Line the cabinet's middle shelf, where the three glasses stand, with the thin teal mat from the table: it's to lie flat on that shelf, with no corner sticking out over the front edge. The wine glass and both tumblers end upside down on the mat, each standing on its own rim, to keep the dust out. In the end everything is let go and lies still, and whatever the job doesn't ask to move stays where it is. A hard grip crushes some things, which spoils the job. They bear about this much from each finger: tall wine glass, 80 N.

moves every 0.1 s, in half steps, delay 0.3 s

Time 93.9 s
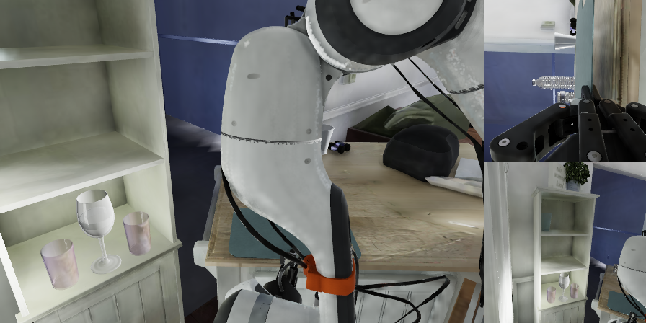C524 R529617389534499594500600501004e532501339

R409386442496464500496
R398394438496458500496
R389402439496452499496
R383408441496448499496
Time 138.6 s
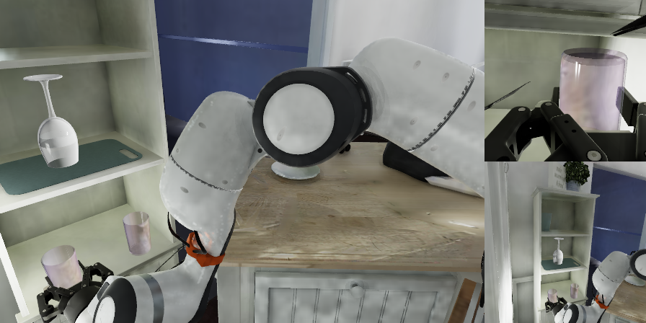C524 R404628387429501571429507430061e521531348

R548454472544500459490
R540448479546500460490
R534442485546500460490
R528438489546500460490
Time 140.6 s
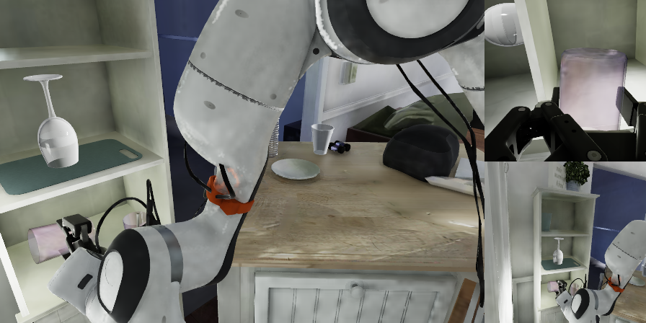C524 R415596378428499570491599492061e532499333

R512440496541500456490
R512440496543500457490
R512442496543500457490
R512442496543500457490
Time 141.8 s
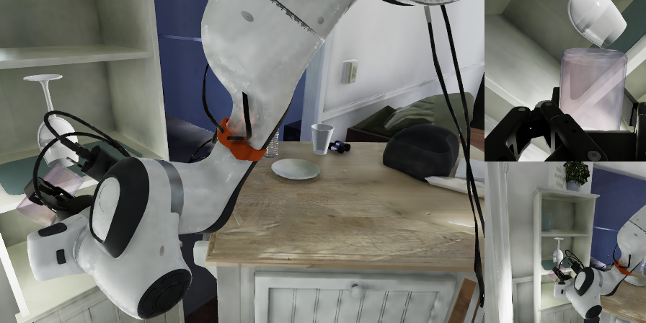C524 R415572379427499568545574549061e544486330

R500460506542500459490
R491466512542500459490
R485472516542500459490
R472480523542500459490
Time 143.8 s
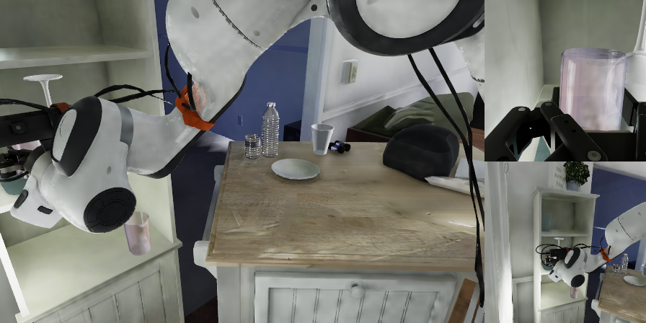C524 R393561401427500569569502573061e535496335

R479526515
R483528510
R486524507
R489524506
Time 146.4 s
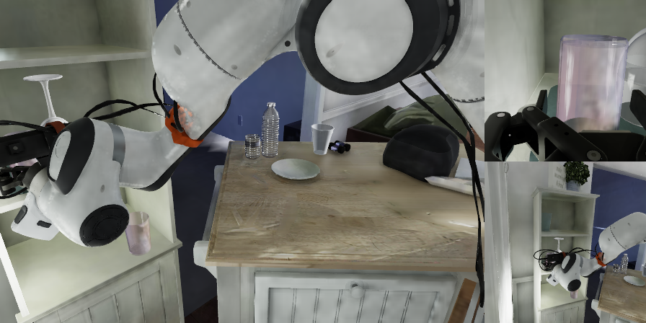C524 R388570404427501568568499573085e529504338

R547474456
R569470439
R575466435
R586460429
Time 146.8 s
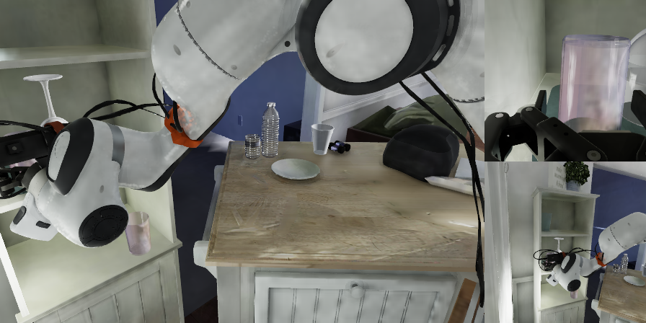C524 R388570403426501568568499574086e530504337

R597460429
R603462429
R610468429
R615474432496504505500
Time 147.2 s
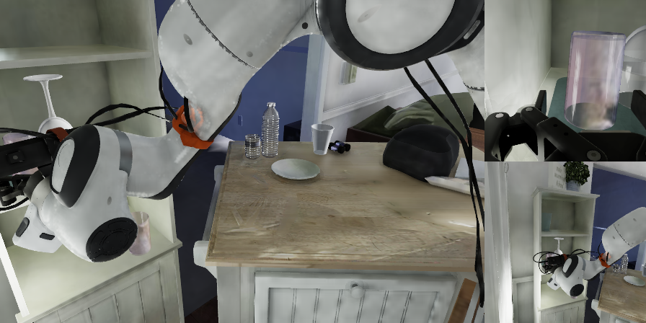C524 R394570395426501567567498574086e533498334

R616478434496504505500
R612502456496510505500
R608524478496514505500
R599538494496516505500
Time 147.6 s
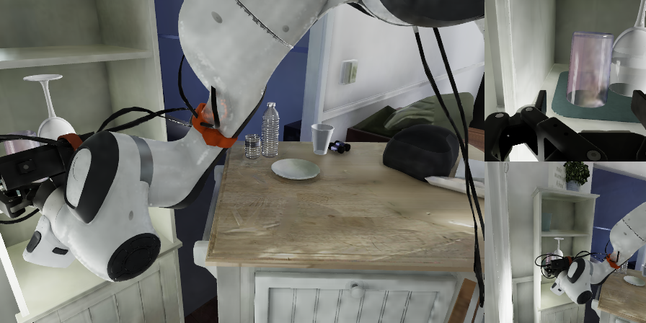C524 R404569385426500567567497574086e539490330

R586552510496518505500
R574558520496518505500
R561562526498520506500
R553568529498520506500
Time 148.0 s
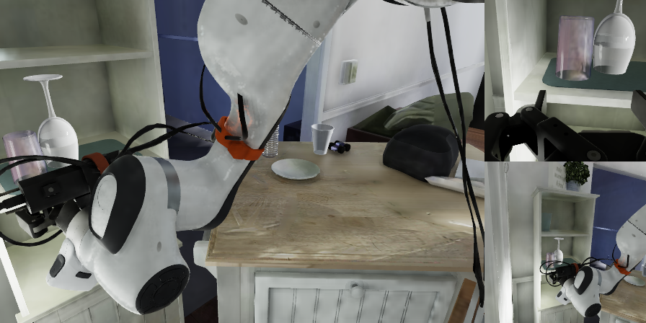C524 R416575381428501570570497572086e542488328

R550572531498520506500
R547572529498520506500
R544570530500520506500
R541568531500520506500
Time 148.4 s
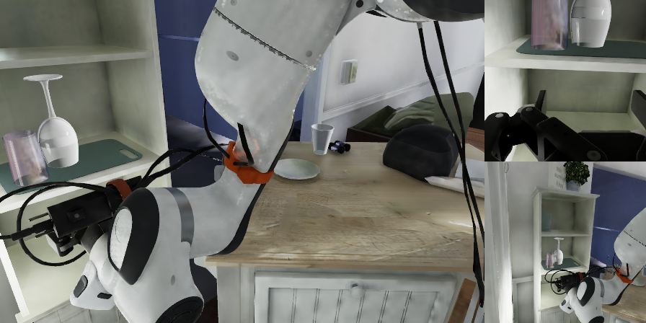C524 R424587385434501575575497566086e539491328

R539568533499520508500
R536568534499520508500
R535568535499520508500
R535568535500520506500
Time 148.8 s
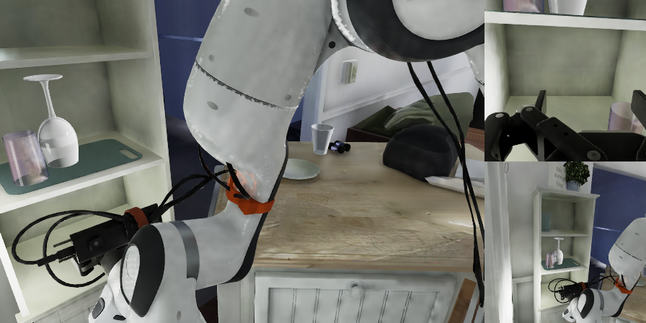C524 R430600389440502580580497560086e533498328

R534568539500520506500
R535568542502520507500
R533568541502520507500
R524562553502520507500
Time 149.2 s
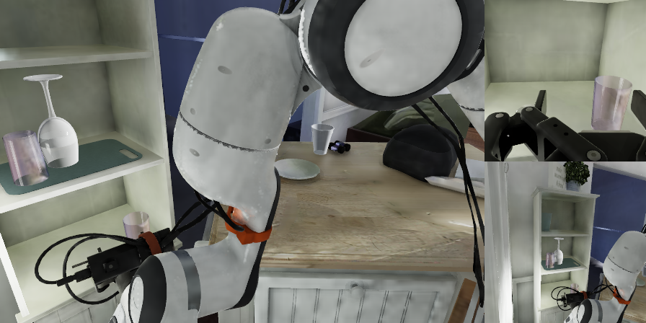C524 R436613393446502584584497554086e527506328

R515552560501518509500e476560527
R507538563501516509500e482552529
R503524557501514509500
R495506552502512507500
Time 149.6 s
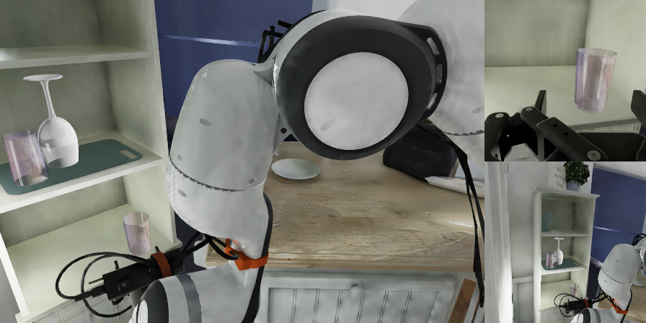C524 R440626398452502588588497548086e522516329

R488492541502508507500
R487484533500506506500
R486480529500504504500
R487482527
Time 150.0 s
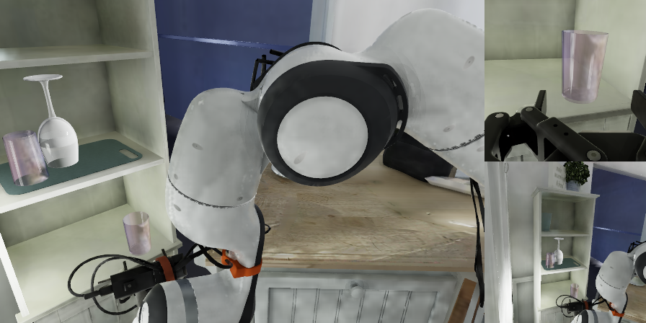C524 R441633406457501590590498543086e520523333

R488482525
R488484525
R487484527
R487484523
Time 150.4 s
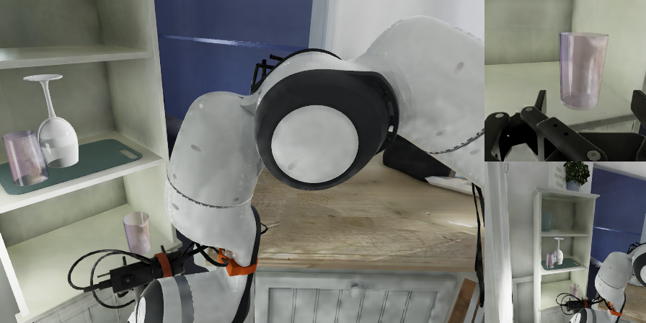C524 R440632409458500591591499542086e519525335

R489484517
R489484511
R490484509
R491484507
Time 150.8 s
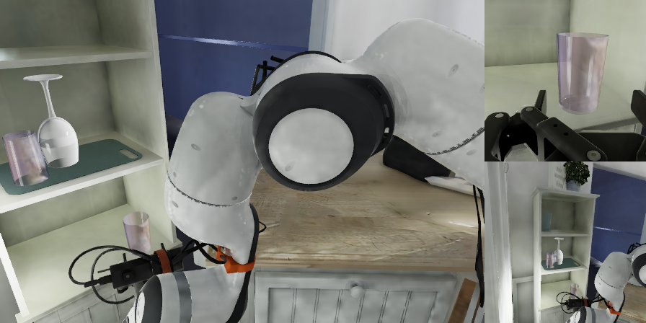C524 R439632412459500591591500541086e519526336

R491484507
R493484506
R497486503
R498488499
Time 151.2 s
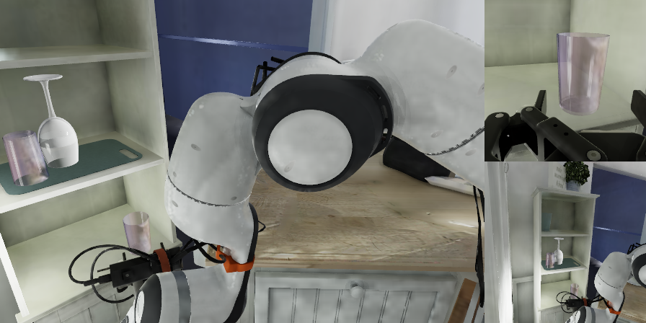C524 R439632413459500591591500541086e519526336

R500490496
R500492494
R502494494
R506496496
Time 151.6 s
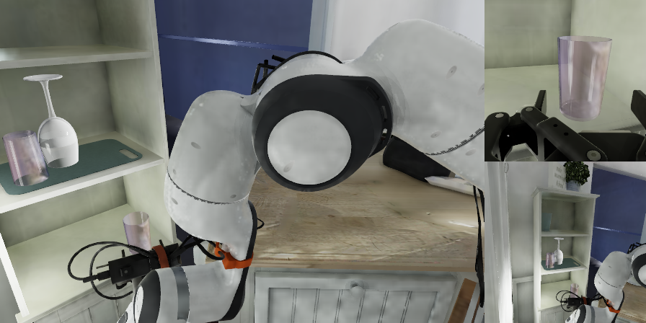C524 R438631414459500591591500541086e519526337

R507498498
R508500501
R506500500
R504500500
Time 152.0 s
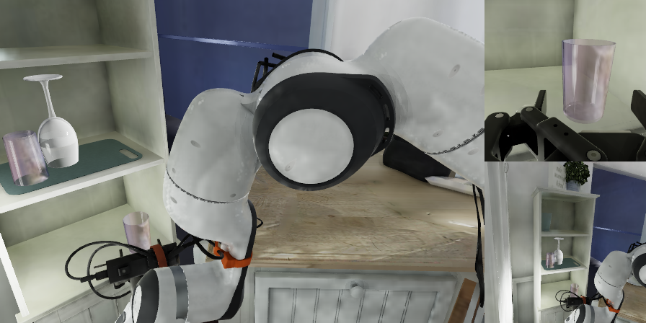C524 R437631413458500591591499542086e519525336

hold
hold
hold
hold
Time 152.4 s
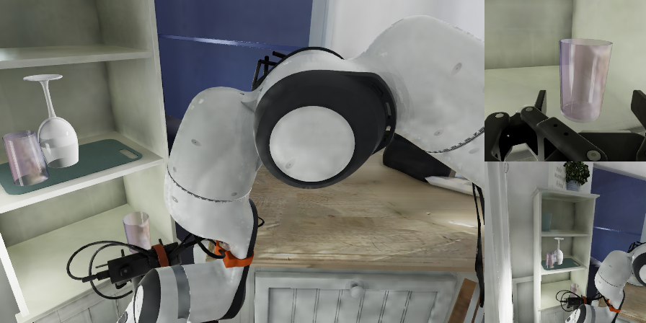C524 R438631413458500591591499542086e520525336

R494500515
R486500529
R476500551
R466502564
R468506558
R471512553
R471518547
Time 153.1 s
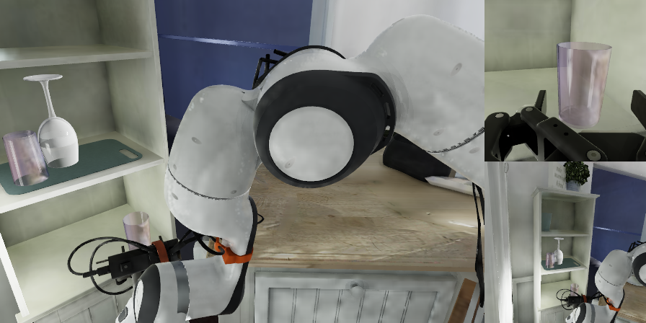C524 R437629416459500591591499541086e520525337

R470522542
R469522540
R474522533
R478520523
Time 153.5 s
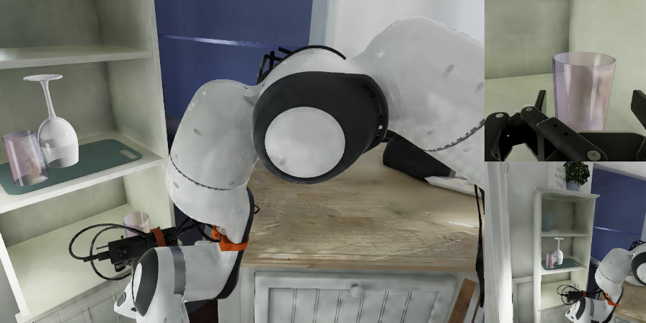C524 R435628423459501591591501541086e520525340

R483520517
R484520513
R485518511
R487518512501498498460
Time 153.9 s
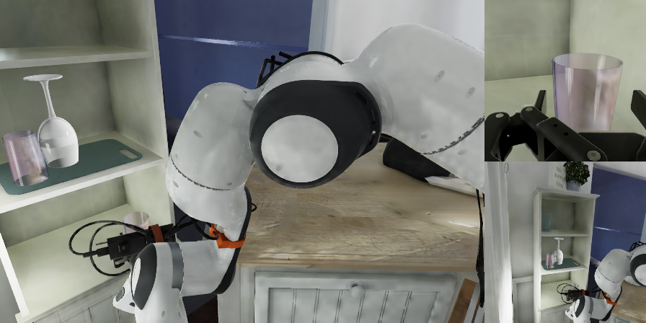C524 R433628426459501591591501541086e520527341

R489516511501500498460
R492512510500500500460
R494508504500500500460
R496502499500500500460
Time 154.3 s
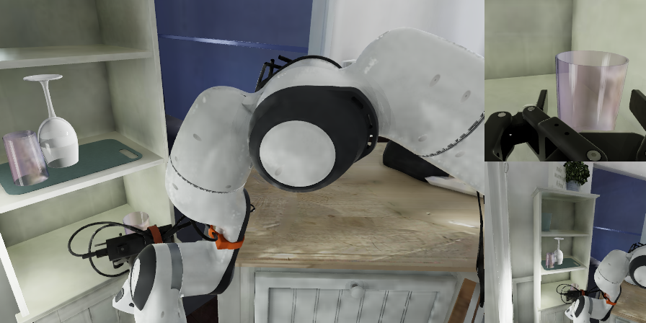C524 R432629427459500591591500541079e520529342

R500502496500500500460
R502502494500500500460
R504502495500500500460
R504502495
